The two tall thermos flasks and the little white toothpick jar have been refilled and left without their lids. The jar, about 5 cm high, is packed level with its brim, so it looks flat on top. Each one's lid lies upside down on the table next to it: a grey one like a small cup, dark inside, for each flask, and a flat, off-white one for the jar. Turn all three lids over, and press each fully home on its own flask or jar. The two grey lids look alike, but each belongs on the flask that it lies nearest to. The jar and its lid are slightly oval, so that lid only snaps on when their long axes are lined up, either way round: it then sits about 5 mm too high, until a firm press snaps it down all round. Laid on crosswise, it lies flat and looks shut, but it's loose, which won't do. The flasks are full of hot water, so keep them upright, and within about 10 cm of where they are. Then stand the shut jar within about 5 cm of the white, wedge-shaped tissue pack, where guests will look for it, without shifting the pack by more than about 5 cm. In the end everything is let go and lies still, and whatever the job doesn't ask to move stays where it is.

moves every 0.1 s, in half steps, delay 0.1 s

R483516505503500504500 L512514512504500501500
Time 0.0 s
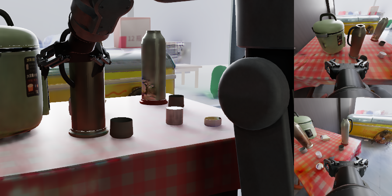C510 R583521551430557542552501585102e678483441 L459522439463559572589499546102e558473329

R466532512507502507500 L527528526509500504500
R443558521510502512500 L548552542515500505500e529486503
R425574524511502518500e478540526 L560566552518500507500e525484502
R412582528510504521500e473550540 L575580555519502507500
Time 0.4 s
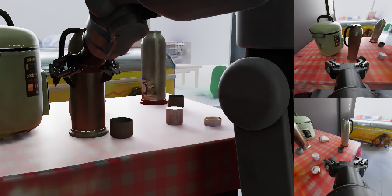C510 R573530556426548548553497585102e674489443 L466530447460549577589501546102e562473331

R406584529509502519500 L576580561522500508500
R400580532509500517500 L574584562522500508500e501526516
R401580536507500517500 L574584562521500506500e480532512
R410572533505502515500e450556560 L568580553517502505500
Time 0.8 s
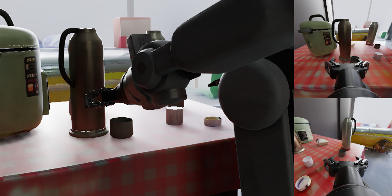C510 R554544563421534552554497584102e665500452 L480544460457533584589501546102e565477335

R422568528502502512500e460544562 L562572548515500505500
R440554519501498506500 L543554535511500506500e474536513
R454542516501498504500 L533546526509500503500e453526498
R477520510 L517524513
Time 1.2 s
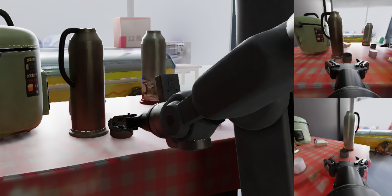C510 R541555567420528552554500584102e658508461 L490555468456523587589500545102e562484338

R492510503e500502512 L511512506
Re508498509
hold
hold
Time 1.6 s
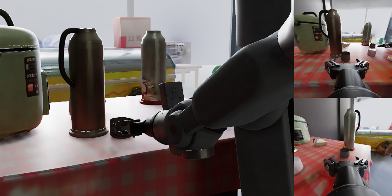C510 R541556567420528552554500584102e656509463 L490556469456523587589500545102e560486338

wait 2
R480510512 L489512520
R462520525 L480524538
R454524529 L478526545e451542519
R458524528e478516547 L481526540e443534512
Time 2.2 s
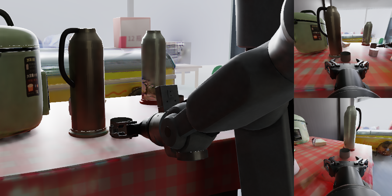C510 R535559571419528552554500584102e653511467 L487559475455522587589500546102e557490341

R465518523e486510545 L486520535
R469512520 L487514531
R473510517 L487510527
R475510517 L487508527e465518510
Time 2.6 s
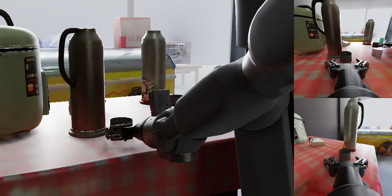C510 R529561576419528552554500584102e649513473 L484562481456522587589500545102e550495344

R485508509498500500460e495502519 L493506518500500500460e468510502
R494504501498502500460e504498513 L499504506498500500460
R500502498500500500460 L502504500500500498460
R497500496500500500460 L500500500500500498460
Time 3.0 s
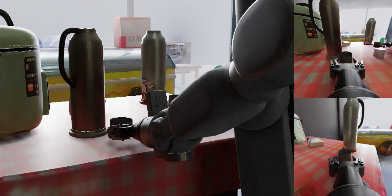C510 R527562577420528553555500583064e648514476 L483563483456523587589500545063e546497345

R500500500500500500460 L502500500500500500460
R500502500500500500460 L500500500500500500460
R500500500500500500460 L500500500500500500460
R500474502509498496490 L501474496499504508490
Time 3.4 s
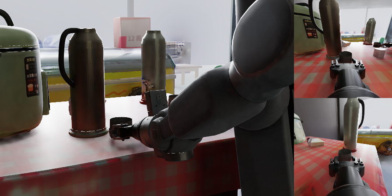C510 R527562577420528553555500583064e649514476 L483563483456523587589500545063e546496344

R500448502517496493490 L504448491499508516490
R501422506536494485490 L505426481499514539490
R501414508551492479490 L506418475500518557490
R499416506560490475490 L506428468497518564490
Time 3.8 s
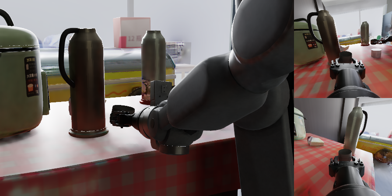C510 R527548579421522557549469581064e654511479 L485548479461510591589530535063e544491339

R497422507562490474490 L504434469498516565490
R497428505562492472490 L503434471500514567490
R497430507562494472490 L501438471500512569490
R497432507562494471490 L499442472500510569490e481482483
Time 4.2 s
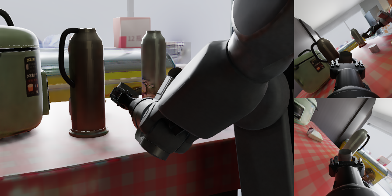C510 R527534581421512561534427559064e660507485 L486534474470492595566570527063e542486334

R495434507561496469490 L495442472500506569490e468482481
R494426509564496470490 L492438477500504569490
R494426509562498471490 L490436479502502569490
R494426511561500469490 L485430482503502571490
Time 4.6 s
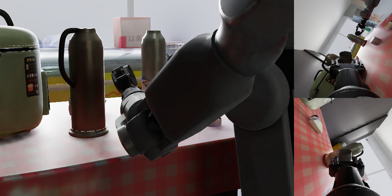C510 R527520584422502563513403519064e664503493 L485521470481478596524594526063e538484332

R491422508561500469490 L481426485503500571490e465486488
R490420510561500469490 L476416490504498568490e461486489
R490420510561502469490 L477412496506498568490
R488418512561502469490e504478546 L470408501506498568490
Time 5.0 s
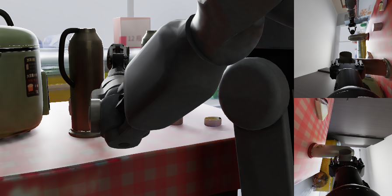C510 R526507586423494563492402480064e666499501 L481507468491470595482594528063e532482331

R486418511559504469490e502480544 L464406504506496568490
R484416515559506469490 L459400511508496568490
R482414513559506469490 L458402516508496568490
R479416518561506469490 L453406523507498570490
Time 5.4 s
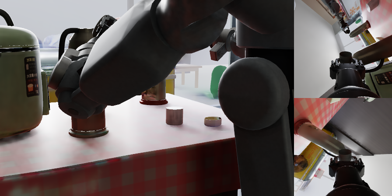C510 R523491589423485562469424442064e665495511 L473489470505465594440574530063e523483332

R475420519561506469490e483490540 L452414527506498568490e416502519
R465438529559508469490e468502536 L450440540507502570490
R458454540559508469490 L450466548503504571490
R457480540556506472490 L454494547502506565490
